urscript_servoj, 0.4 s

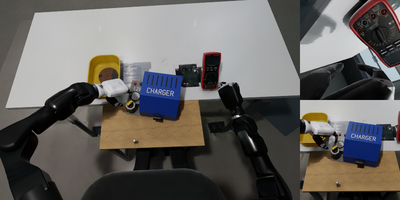R joints -24 -39 14 8 -105 -1 -9, 548 -339 94, 82 -33 -47, 54 72 44, 23, tips -6 89 168, -6 137 177, -16 96 119, -34 97 119, -51 98 109. L joints -81 51 -83 13 0 -16 -17, 481 122 109, -13 -19 -97, 63 -77 7, 39, tips -15 89 171, -15 151 177, 1 103 122, 22 107 121, 38 109 117. Camera 154 -11 853, 40 3 -91, -2 -100 -5
servoj([-0.4129, -0.6787, 0.2405, 0.1406, -1.8332, -0.0156, -0.1601]) # right
rq_move(193) # right
set_thumb([-0.006, 0.089, 0.168]) # right
set_index([-0.006, 0.137, 0.177]) # right
set_middle([-0.016, 0.096, 0.119]) # right
set_ring([-0.034, 0.097, 0.119]) # right
set_little([-0.051, 0.098, 0.109]) # right
servoj([-1.4121, 0.8838, -1.4545, 0.2296, 0.0053, -0.2796, -0.2992]) # left
rq_move(151) # left
set_thumb([-0.015, 0.089, 0.171]) # left
set_index([-0.015, 0.151, 0.177]) # left
set_middle([0.001, 0.103, 0.122]) # left
set_ring([0.022, 0.107, 0.121]) # left
set_little([0.038, 0.109, 0.117]) # left

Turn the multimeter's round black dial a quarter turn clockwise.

servoj([-0.3844, -0.7570, 0.2247, 0.1477, -1.8086, -0.0320, -0.2355]) # right
rq_move(179) # right
servoj([-1.4349, 0.9917, -1.4362, 0.0595, -0.0482, -0.1131, -0.3263]) # left
rq_move(132) # left
set_thumb([-0.014, 0.090, 0.170]) # left
